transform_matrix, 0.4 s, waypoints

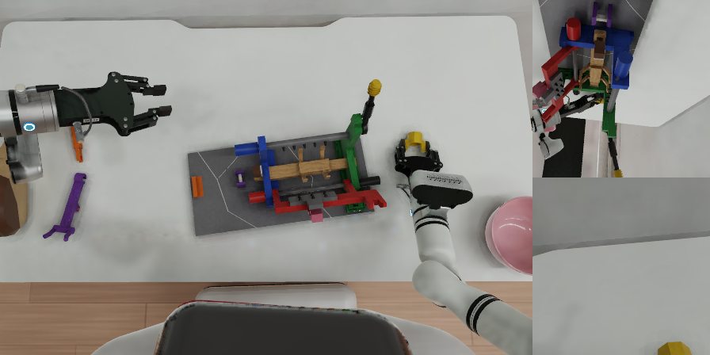R 391 -302 16, 86 -11 -50, -13 -99 0, 45. L 388 169 298, 24 -87 -43, 96 28 -2, 28. Camera 145 3 861, 22 1 -98, -2 -100 -2
right matrix: 0.495 -0.126 0.860 0.391 -0.062 -0.992 -0.110 -0.302 0.867 0.001 -0.499 0.016; gripper: 0.045
left matrix: -0.136 0.961 0.242 0.388 0.408 0.277 -0.870 0.169 -0.903 -0.020 -0.430 0.298; gripper: 0.028

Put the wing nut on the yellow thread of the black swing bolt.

right matrix: 0.495 -0.127 0.860 0.396 -0.061 -0.992 -0.111 -0.297 0.867 0.002 -0.498 0.056; gripper: 0.000
left matrix: -0.136 0.961 0.241 0.389 0.411 0.276 -0.869 0.169 -0.902 -0.020 -0.432 0.298; gripper: 0.027
